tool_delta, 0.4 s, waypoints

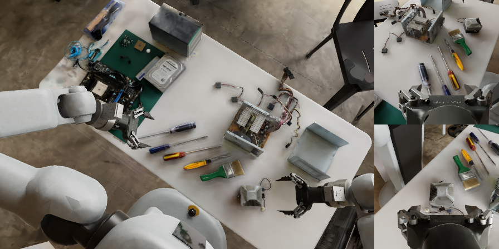R 303 1045 26, -64 77 0, 0 0 100, 95. L -117 976 229, 59 81 -5, -9 1 -100, 92. Camera 1148, 0 97 26, 100 0 0

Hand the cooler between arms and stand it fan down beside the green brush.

done
